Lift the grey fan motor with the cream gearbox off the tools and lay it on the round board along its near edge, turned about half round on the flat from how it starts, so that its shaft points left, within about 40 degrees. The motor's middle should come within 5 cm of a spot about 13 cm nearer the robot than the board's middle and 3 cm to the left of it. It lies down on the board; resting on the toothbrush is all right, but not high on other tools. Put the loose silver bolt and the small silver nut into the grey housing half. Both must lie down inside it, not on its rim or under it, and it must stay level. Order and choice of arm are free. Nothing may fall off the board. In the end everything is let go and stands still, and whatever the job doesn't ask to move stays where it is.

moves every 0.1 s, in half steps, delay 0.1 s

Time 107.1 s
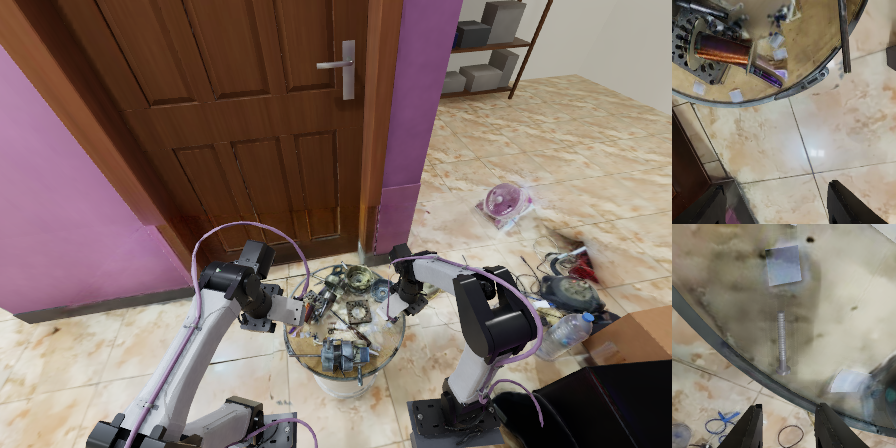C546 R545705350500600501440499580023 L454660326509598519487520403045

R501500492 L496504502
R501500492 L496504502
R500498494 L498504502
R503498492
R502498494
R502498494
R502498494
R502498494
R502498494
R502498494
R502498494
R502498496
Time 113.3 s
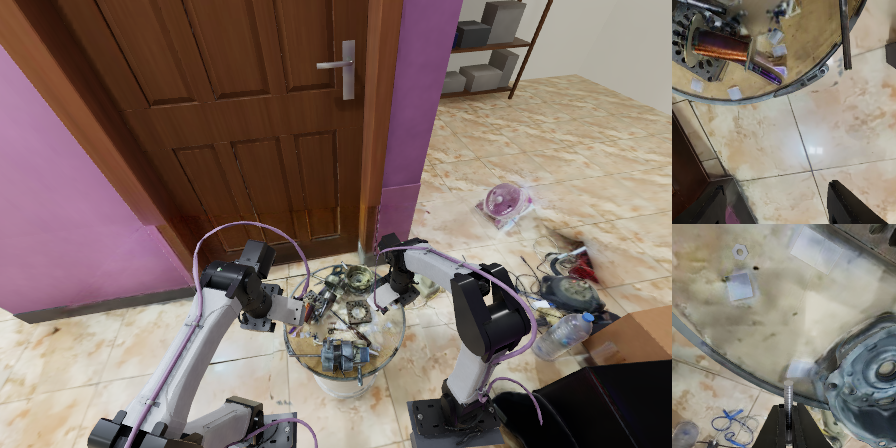C546 R538697353501600500446501584003 L454661326508598519487520403045

R484504525500586500499
R486506525500594500499
R484506527498586500499
R482506533498578500499
R477514538500554500499
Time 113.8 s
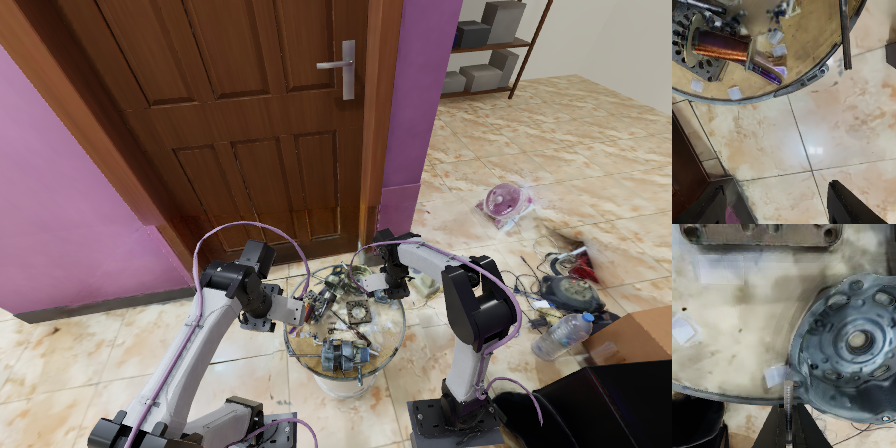C546 R535697359501600500492501600003 L454661326508598519487520403045

R475522540500532500499
R484536527500516500499
R491544517500508500499
R497546508
R500548506
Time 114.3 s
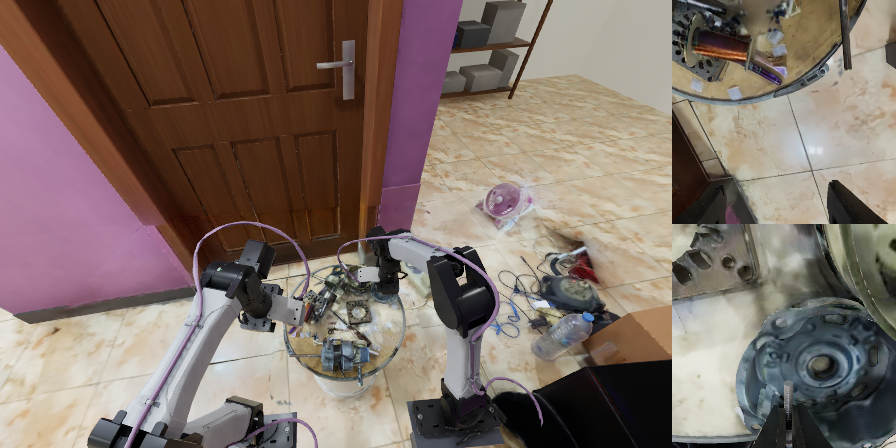C546 R531702364501600498510502600003 L454661326508598519487520403045

R500538502
R500526504
R497514508504500502514
R498512506504500502509
R500512504502500502506
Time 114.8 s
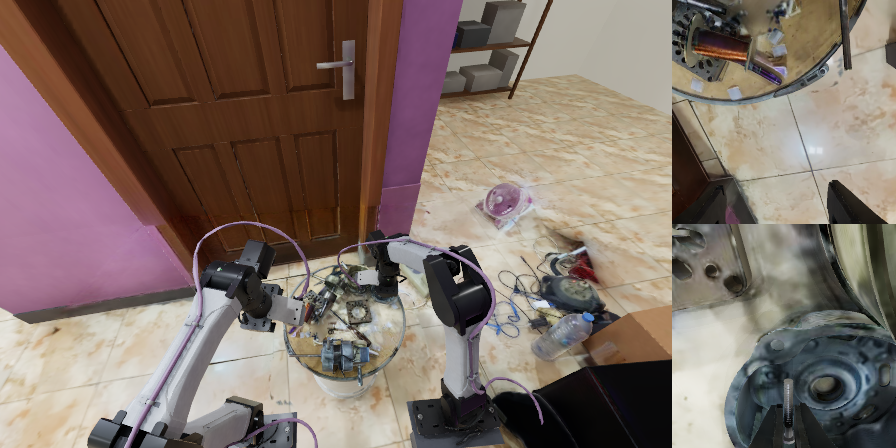C546 R531706364501600498510502599009 L454661326508598519487520403045

R500512502
R500512500
R500512500
R500512500
R500494504
R498478506
R497452508
R497428510
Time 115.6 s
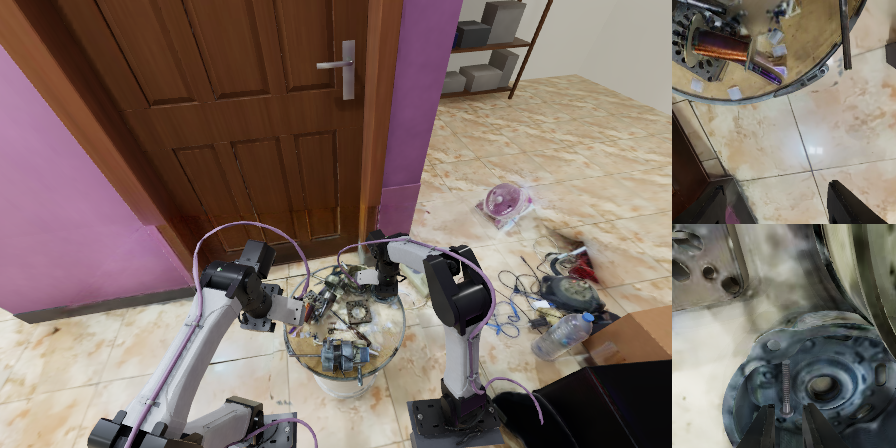C546 R531705365501600499510501599012 L454661326508598519487520403045

R499432486502496500500
R505444458500492500500
R510466417500486500510
R512484391500482500510
R511500382500478500506
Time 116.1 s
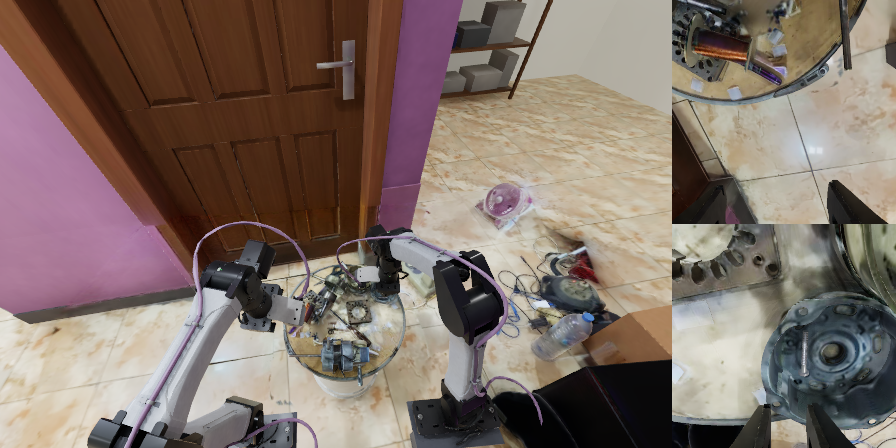C546 R531697358502600498508502600018 L454661326508598519487520403045

R505504398504476502500
R499520434508482505500
R497534462510486507500
R495540492510492507500
R493536508510494507500
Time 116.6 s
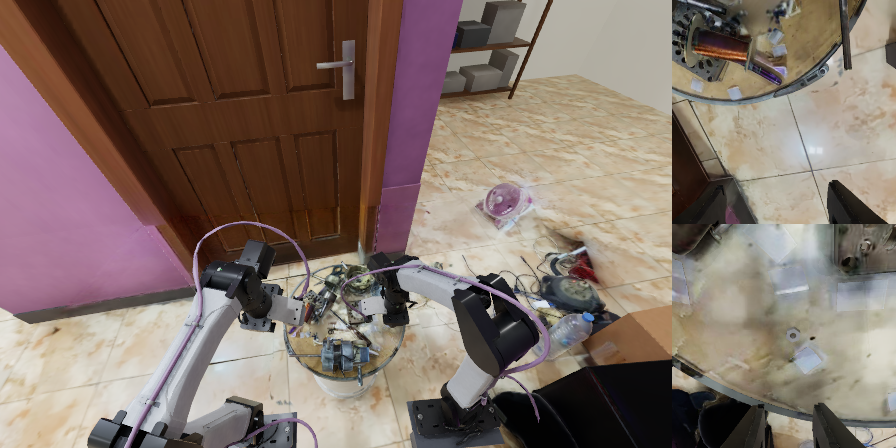C546 R534701338504600495498505600021 L454661326508598519487520403045

R489518517512494507500
R489510515510494505500
R493506508506494504500
R498506504504494502500
R500506502
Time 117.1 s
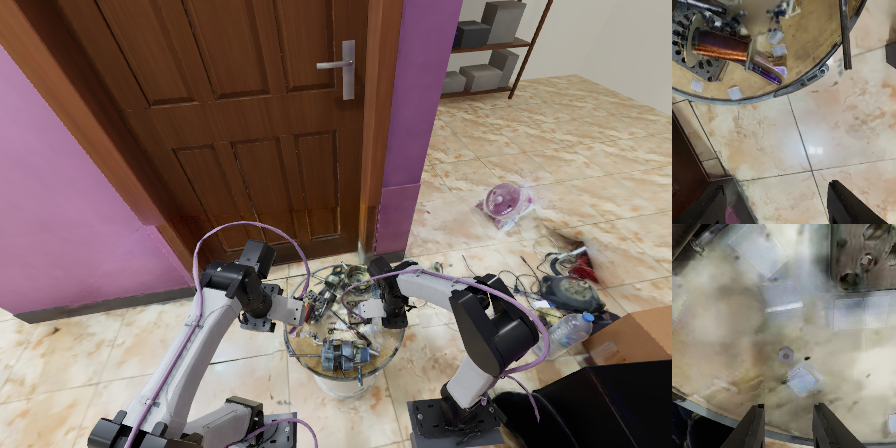C546 R533704339501600499497501600021 L454661326508598519487520403045

R500504502
R500504502
hold
hold
hold
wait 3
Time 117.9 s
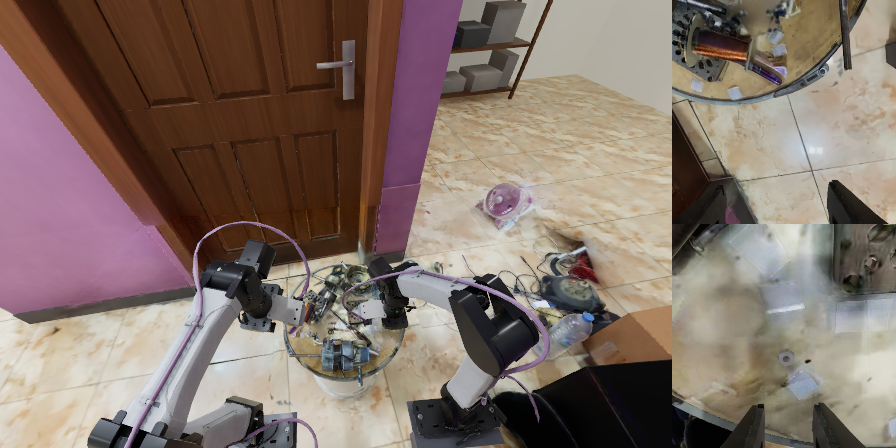C546 R533705339501600499495501600021 L454661326508598519487520403045

hold
hold
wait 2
R488506497
R478514496
R474524494
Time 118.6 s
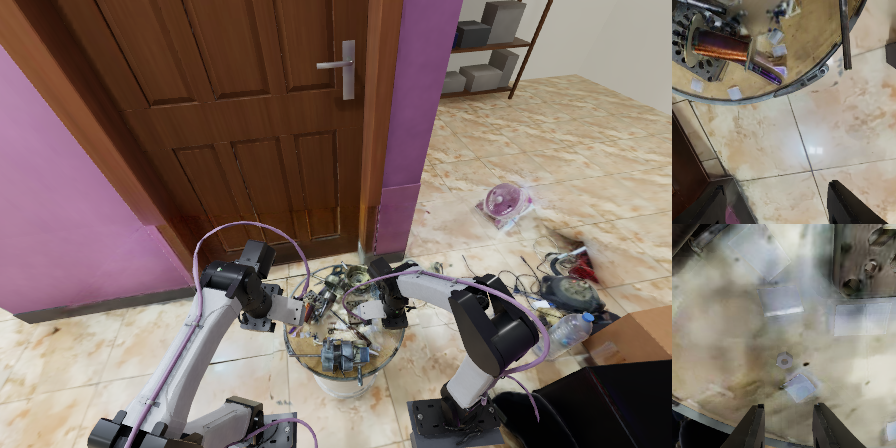C546 R532705340501600500493500600021 L454661326508598519487520403045

R474534494
R484536497498506500500
R490534501500506500500
R494522504500506500500
R496512504
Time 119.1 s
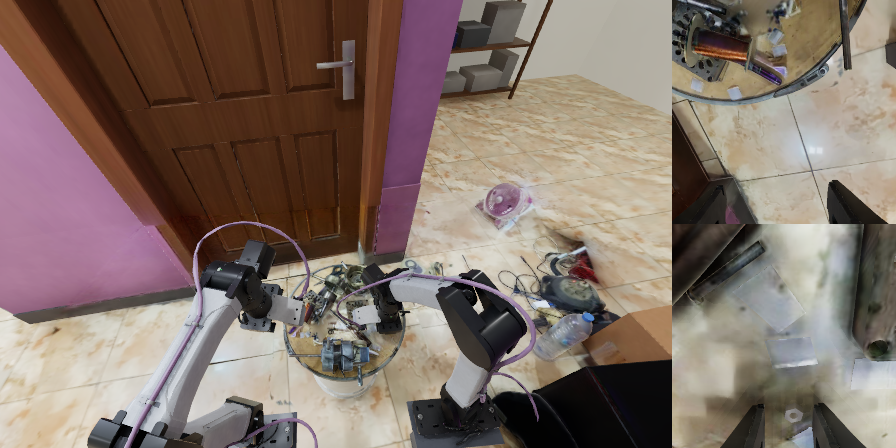C546 R529710338501600499492501600021 L454661326508598519487520403045

R496510502500504500480
R496510502500504500480
R498510498498504500493
R498510498498504500495
R498510498498504500495
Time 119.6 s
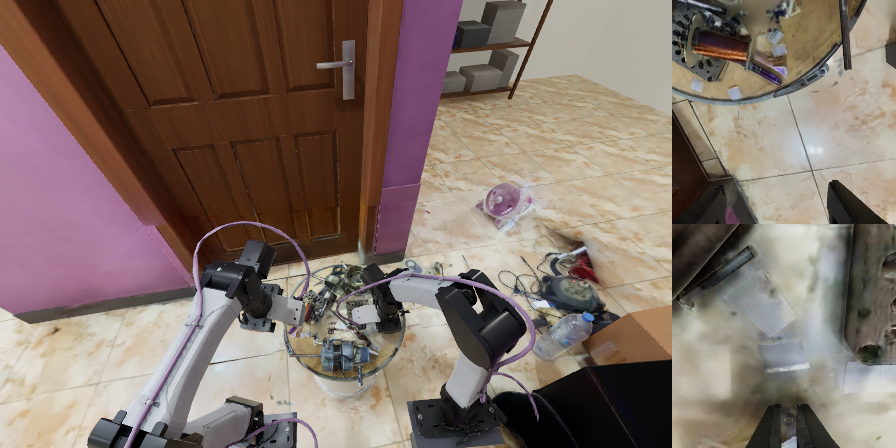C546 R529710339501600500493500600006 L454661326508598519487520403045

R498510498498504500495
R498494498
R498478498
R499450512
R500422528
R499416540
R506424534
R511454511
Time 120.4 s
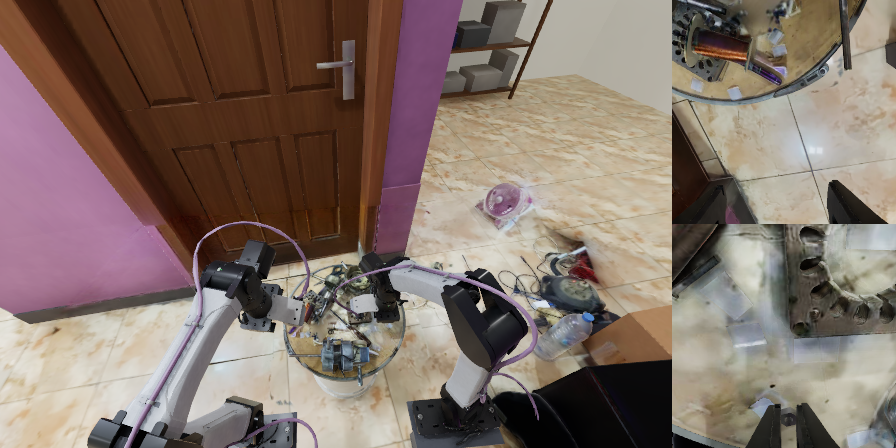C546 R527701345500600502494498600006 L454661326508598519487520403045

R512474497494500498495
R509486491494500498495
R506488496
R504488500
R502488502
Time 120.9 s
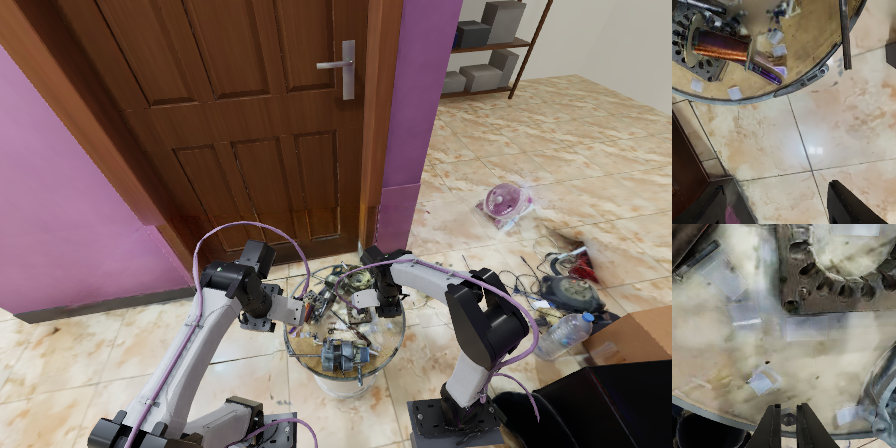C546 R528698345501600500493501600006 L454661326508598519487520403045

R502488502
R502488504
R500488504
R500488504
R500490504
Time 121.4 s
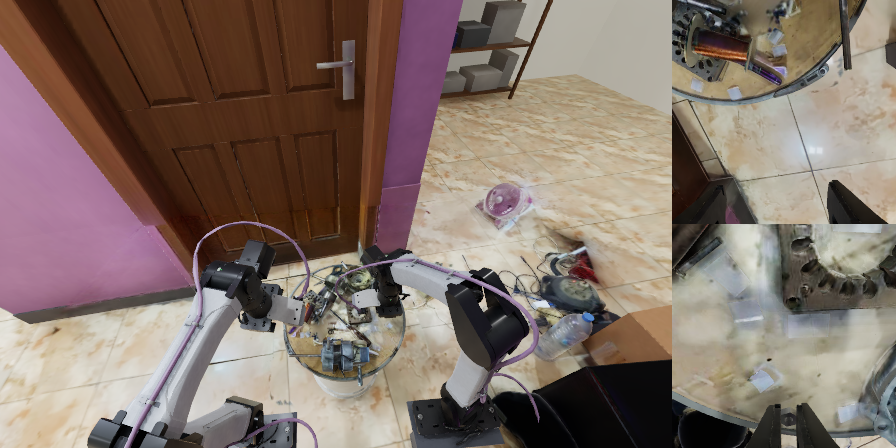C546 R528698345501600499493501600006 L454661326508598519487520403045

R500490504
R500490504
R500490504
R500490504
R500490504
R500492504
R500494500
R500496500
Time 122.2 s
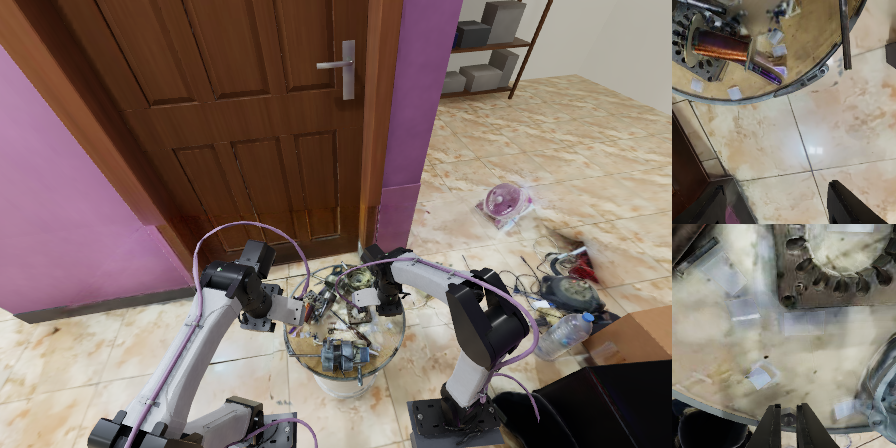C546 R529697345501600499494501600006 L454661326508598519487520403045

hold
hold
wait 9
R503500514500504500495
R508502529500508500495
R519506564500518500495
